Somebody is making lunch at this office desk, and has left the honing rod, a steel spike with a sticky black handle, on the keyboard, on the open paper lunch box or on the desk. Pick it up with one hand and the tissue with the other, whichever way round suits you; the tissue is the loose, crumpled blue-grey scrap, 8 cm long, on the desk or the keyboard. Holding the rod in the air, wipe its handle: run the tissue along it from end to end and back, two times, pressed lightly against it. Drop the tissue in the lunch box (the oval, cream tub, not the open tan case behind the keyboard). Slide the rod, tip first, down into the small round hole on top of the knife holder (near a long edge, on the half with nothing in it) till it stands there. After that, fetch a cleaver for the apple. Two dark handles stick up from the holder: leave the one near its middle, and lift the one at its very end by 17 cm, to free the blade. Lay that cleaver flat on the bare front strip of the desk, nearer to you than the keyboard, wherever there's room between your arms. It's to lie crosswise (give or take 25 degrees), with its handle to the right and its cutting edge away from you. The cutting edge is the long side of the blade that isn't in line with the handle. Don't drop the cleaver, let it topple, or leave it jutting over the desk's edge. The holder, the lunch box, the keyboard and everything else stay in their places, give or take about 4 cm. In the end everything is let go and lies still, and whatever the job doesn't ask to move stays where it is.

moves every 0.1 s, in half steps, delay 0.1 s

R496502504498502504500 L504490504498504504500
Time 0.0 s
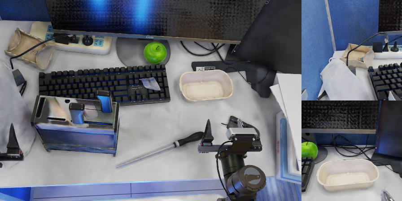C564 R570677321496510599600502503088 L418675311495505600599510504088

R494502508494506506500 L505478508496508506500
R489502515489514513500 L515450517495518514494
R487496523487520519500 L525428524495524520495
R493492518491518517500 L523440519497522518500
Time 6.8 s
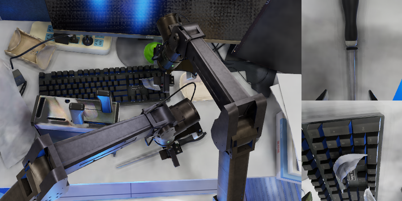C564 R524692362481598510500510400054 L533702311521597508534501406043

R500500494 L504516498496496506500
R502500494 L502514498498496506500
R502500494 L502512498498496504500
R502500494 L502512498498498504500
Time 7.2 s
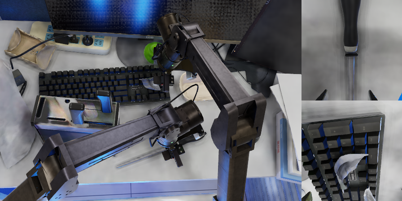C564 R524692363481598510500510400054 L535705311519598507536500407043

R502500492 L502510498498498504500
R502500494 L502512498498498504500
L500506498
hold
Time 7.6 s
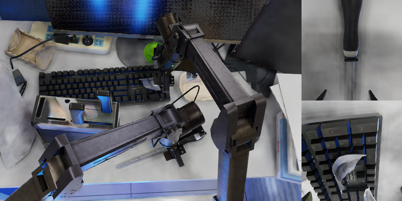C564 R524692362481598509500509400054 L536708311517598507537500407043

L496496496
L496496496
L496496496
L498496498
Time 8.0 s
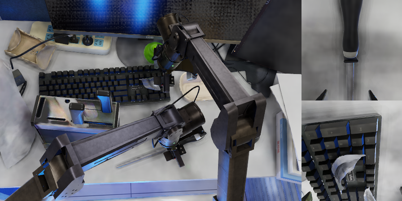C564 R524692362482598508500508400054 L536708311517598507537500407043

L498496500
hold
hold
hold
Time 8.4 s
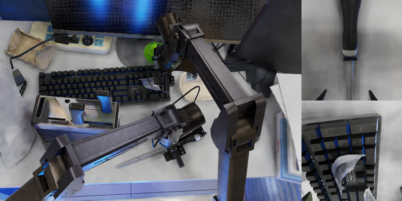C564 R524692362482598508500508400054 L535708311516598506537500407043

R500508504 L504508500500500500494
R498518506502502500500 L508518502500500502494
R495540512504502498494 L516540505500500502490
R493558520506504498494 L518560505498500502492
R493550520506502498495 L514556503498500500492
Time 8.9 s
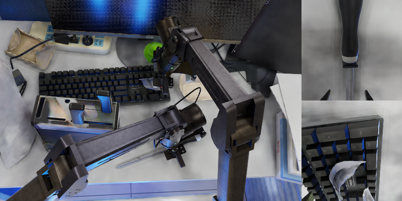C564 R524697362482598509498509400050 L537712311515599506537500407033

R495538516 L514538503
R497518512504500498460 L510518503500500498471
R498508508502500498460 L504512500500500500473
R498504504502500498467 L502506500500500500486
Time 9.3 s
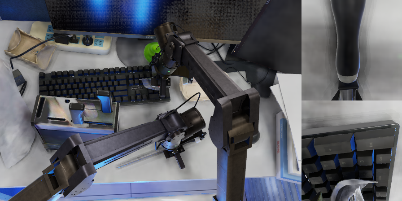C564 R524702364482598511497510401024 L538718312515599506537500407012

R500504504502500500487 L502504500500500500491
R500504504 L502504500500500500491
R500502504 L502504500500500500491
L502504500
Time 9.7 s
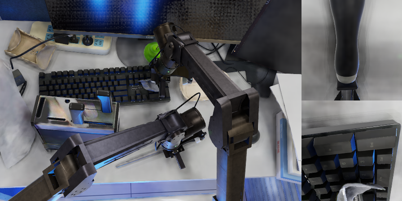C564 R524703364482598511497511401001 L538718312515599506537500407010

hold
R502492502 L500492500
R502482500 L500482500
R512460497500502504500 L496460498498498496491
R522442493497506510500 L498440498497494490491
R537430486497508522500 L502426500493484480491
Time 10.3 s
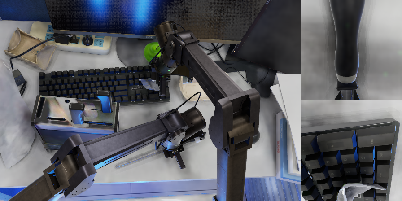C564 R524700364481598511497511401001 L538717311514599505538499407010

R553430485496512530500 L508420500490478471491
R561430482500512536500 L512426499488474467491
R561430480502510538500 L514430499488472465491
R559424480510510539500 L516430499488470463491
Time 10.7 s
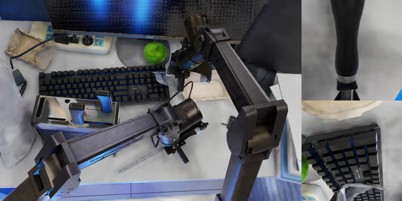C564 R535687363466593514485509402001 L538706311527596503550489414010

R557422477514508539500 L520426495486472463491
R548424475518506535500 L520430495488474465491
R540430474520506529500 L516436497490476467491
R529440478519504523500 L514444499492480471491
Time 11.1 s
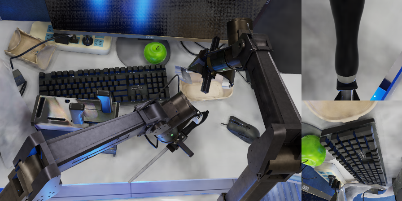C564 R549673359448581527473514405001 L540696310544590503562472427010

R526440474521502519500 L514444501492482471491
R524438465523502519500 L514442503492482471491
R524438465523504517500 L514442503494482472491
R519440459525502516500 L516440505494482472491
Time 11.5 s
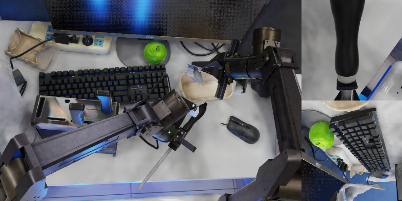C564 R554664354442572537468522408001 L540690310553584505567462436010

R515444451527502514500 L514438507494482470491
R513446449525502512500 L514440507494482472491
R503454444525500510500 L513438509494482472491
R496466434526500508500 L513436511494482470491
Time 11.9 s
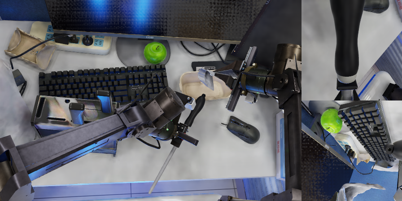C564 R558655343439561551462534414001 L542683311564577509569449448010

R492472435524500507500 L511440509494484472491
R487484445522500505500 L511442509496484474491
R483496457518498505500 L509448509495488476491
R482500463514498503500 L510452507497490478491
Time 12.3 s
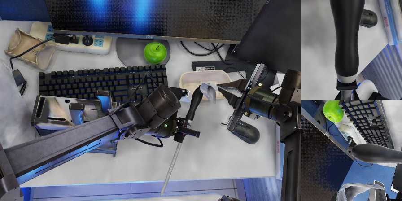C564 R557653332439553559460544419001 L543677312571569513568439458010

R484498471512498503500 L510456507499492480491
R487498477510498503500 L508458506501494484491
R489498483508498502500 L506462504503496486491
R489498487506498502500 L506464504503496488491
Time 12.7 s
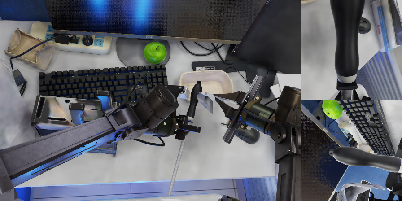C564 R556654327440550562460548422001 L544675313573566515566435463010

R489498489 L506466506503496488491
R491500489504498502500 L506466506503496488491
R491502489 L506464506505498486491
R491502489506500500500 L504464504505498486491
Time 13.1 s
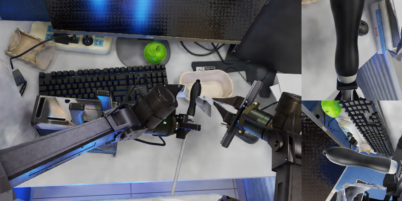C564 R554655325440548563459550423001 L544673313575564516565432466010

R492498494 L504468504505498488491
R496496498 L504470504505500490491
R498496502 L504472504504500492491
L504472504504500492491
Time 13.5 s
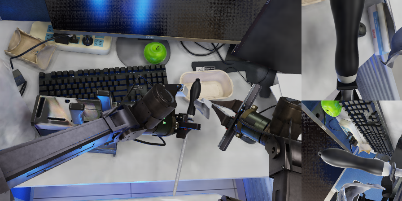C564 R554655324440547565459551425001 L544673313576563517565431467010

R498496502 L504474504506500492491
R498496500 L504476504504500492491
R498496500 L504484504
R498496500 L502494502
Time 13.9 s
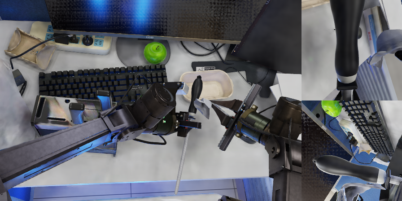C564 R554655324440547565459551425001 L544670314578560518563430466010

R498496500 L500498500
hold
hold
hold
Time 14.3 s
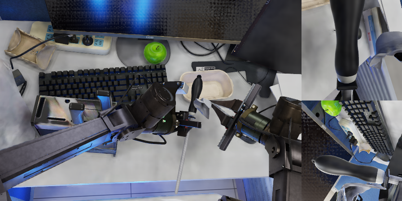C564 R553655324440547564459551424001 L544670314578560519563430466010

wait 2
R498508496498498502500
R496514492
R493526490496498502500
R489532489494498500500
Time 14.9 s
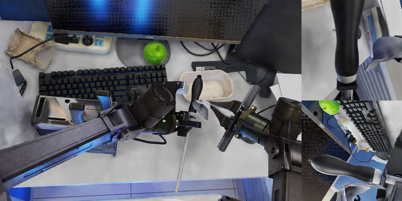C564 R553657323438547563460550424001 L544670314578560518562430466010

R490526495
R494520500
R501506516
R506500528
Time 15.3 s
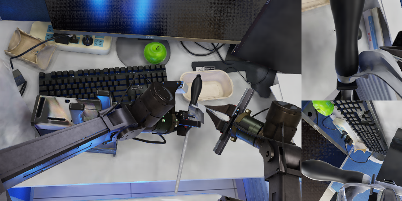C564 R551659322438547562461550423001 L544670314578560519563430466010

R515488549 L502500496
R522478565 L504500492
R525474576504506496500 L507502482498508500491
R535478582507510490500 L508506470494512502491
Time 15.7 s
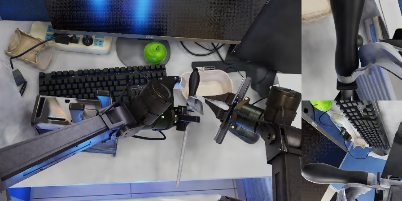C564 R550657329432547556462543418001 L543668319577559525564431466010

R537480578511514487500 L508510462492514504491
R539484577513516483500 L509518454488516505491
R529494550509512487500 L511516457490516503491
R513508519498506496500 L504494502
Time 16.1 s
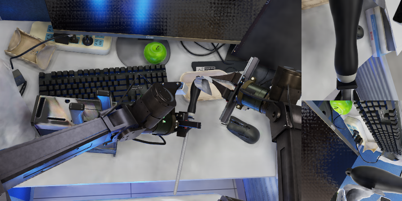C564 R554653341436547561461549422001 L544671312576562517564431466010

R505512490 L501490522508494495491
R502514474 L498490526508492496491
R495524448 L499492524508492498491
R490536433494502500500 L497492524506492498491
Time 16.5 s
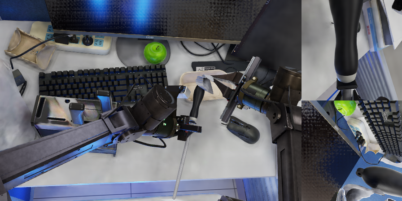C564 R555652339437546563460551424000 L545671311578561514562430465010

R486542427492502500500 L497492518506494498491
R486542431492504498500 L499494510
R489534445494504498500
R491530457492502500500 L500502494
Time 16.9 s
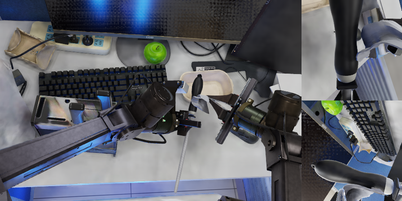C564 R552657327438546564460552424000 L544670314578560519562430465010

R496524474492502502500 L500500494
R499518486494502500500 L498504494
R504512506492502500500 L498502496
R509504523492502500500
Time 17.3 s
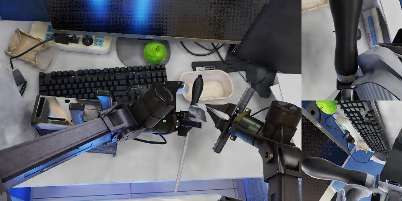C564 R551658323438546563460551424000 L544669314578560519562430464010

R515492545
R520484559 L500502496
R522480569 L501504490
R531480578504508492500 L503508476492508502491
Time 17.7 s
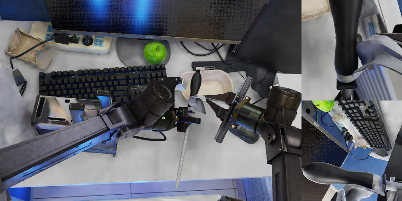C564 R551656330435548559461546420000 L544668316578559522562430465010

R518482561504504496500 L499510490496502504491
R511490543 L491508517502492504491
R507496524 L491506523502490504491
R503500512 L495504514502494502491
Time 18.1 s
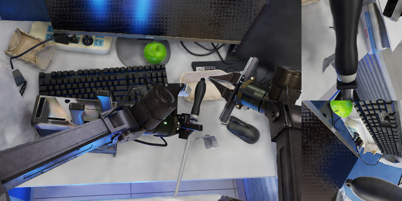C564 R555653342437548561461549422000 L545669313578560517562430465010

R501506490 L498502506
R502508474
R495516452
R490524435
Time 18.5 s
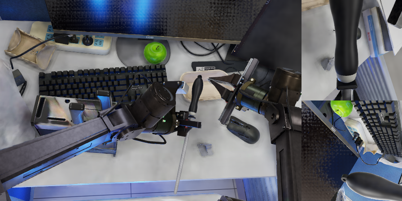C564 R554654338437547562461550423000 L544669314578560519562430465010

R486530431
R486530437
R490522459
R494518470
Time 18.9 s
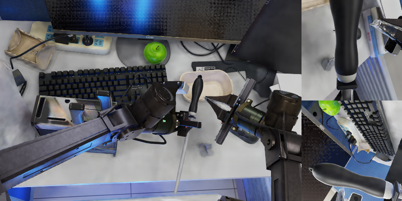C564 R552657327437547562461550423000 L544669314578560519562430465010

R496520472
R497516478
R501512488
R512500497
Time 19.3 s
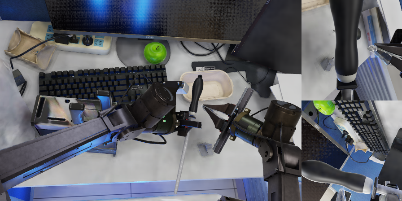C564 R551659323438547563460550423000 L544669314578560519562430465010

R520488501
R524478503
R522478501
R512490499
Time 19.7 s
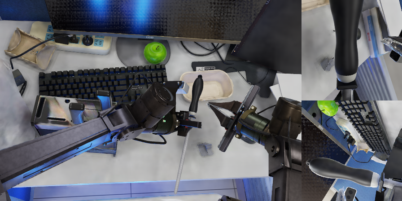C564 R554656323438547563460550423000 L544669314578560519562430465010

R502498496
R500502496
hold
R500502498
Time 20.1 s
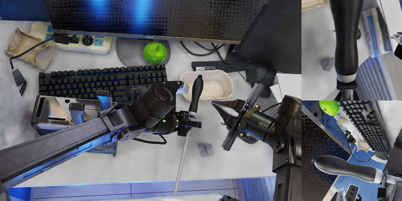C564 R555655323438547562460550423000 L544669314578560519562430465010

R498502498
hold
R502510496496498496514
R506516494495498492506
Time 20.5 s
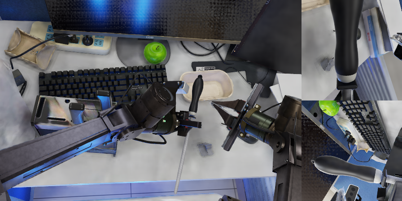C564 R555655323438548562461549422001 L544669314578560519562430465010

R515536489491494481506
R523550485490490471500
R525564482486488465508
R523568479486486461506
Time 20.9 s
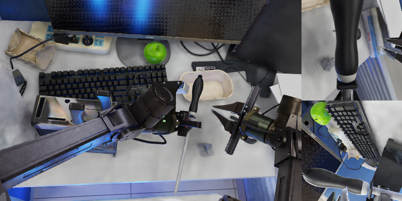C564 R557661321441558556470548418008 L544669314578560519562430465010

R523570479486486459510
R523574479484486461507
R521574481484486461510
R521574481484486461507
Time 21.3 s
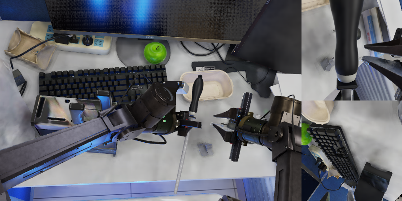C564 R561673318452575546488546412020 L544669314578560519562430465010

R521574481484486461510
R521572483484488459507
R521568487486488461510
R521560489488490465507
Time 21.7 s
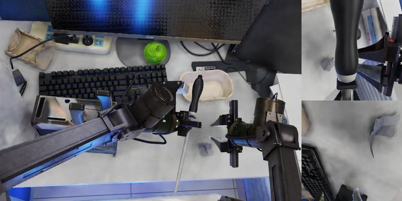C564 R564686314466588533507537407031 L544669314578560519562430465010

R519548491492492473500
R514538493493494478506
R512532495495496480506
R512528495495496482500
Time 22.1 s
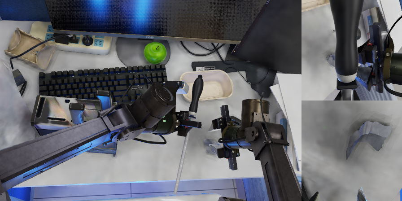C564 R565695312479594526519530406041 L544669314578560519562430465010

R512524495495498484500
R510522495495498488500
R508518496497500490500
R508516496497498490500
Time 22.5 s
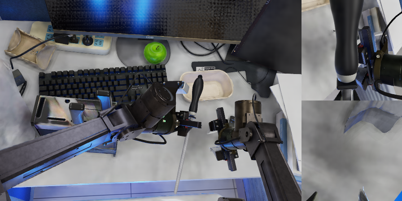C564 R566698312484596523523526406041 L544669314578560519562430465010

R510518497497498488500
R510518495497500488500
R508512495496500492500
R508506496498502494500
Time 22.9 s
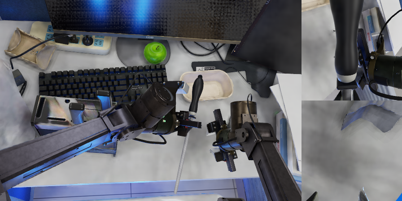C564 R567700311487597522525524406041 L544669314578560519562430465010

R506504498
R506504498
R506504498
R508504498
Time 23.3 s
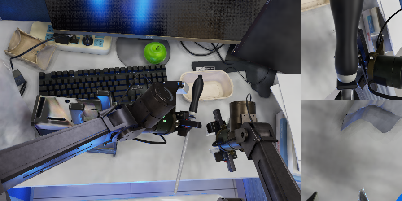C564 R567700311488597522526524406041 L544669314578560519562430465010

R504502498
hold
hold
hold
